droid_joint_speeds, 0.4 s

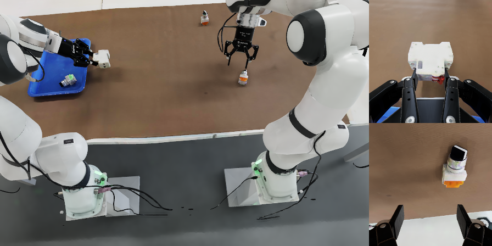R joints -1 11 8 -118 13 97 20, 413 -291 92, -55 17 -82, -30 -95 0, 73. L joints 9 3 -2 -134 -53 119 129, 499 346 99, 7 -69 -72, -100 -9 -1, 46. Camera -272 -23 967, 43 -1 -90, -7 -100 -2

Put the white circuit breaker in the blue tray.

[0.00, 0.00, 0.00, 0.00, 0.00, 0.00, 0.00, 0.17, 0.16, 0.20, 0.13, 0.25, 0.13, -0.23, 0.12, 0.93]
